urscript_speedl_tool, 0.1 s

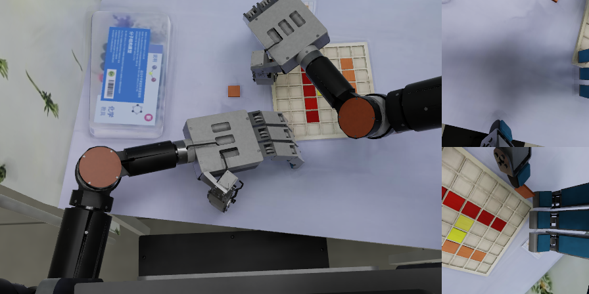R 103 857 449, 25 97 3, -3 4 -100, 12, tips -99 -70 133, -90 -98 126, -59 -104 114, -34 -119 110. L 33 874 187, -14 98 -12, 66 19 73, 142, tips -105 37 147, -155 202 129, -125 219 128, -94 233 127. Camera 907, 0 96 28, 100 0 0

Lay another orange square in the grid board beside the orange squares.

speedl(in_tool([0.003, 0.000, 0.003, 0.00, 0.00, 0.00]), a=5) # right
rq_move(235) # right
set_thumb([0.000, 0.000, 0.000]) # right
set_index([0.000, 0.000, 0.000]) # right
set_middle([0.000, 0.000, 0.000]) # right
set_ring([0.000, 0.000, 0.000]) # right
speedl(in_tool([0.000, 0.000, 0.000, 0.00, 0.00, 0.00]), a=5) # left
rq_move(6) # left
set_thumb([0.000, 0.000, 0.000]) # left
set_index([0.000, 0.000, 0.000]) # left
set_middle([0.000, 0.000, 0.000]) # left
set_ring([0.000, 0.000, 0.000]) # left
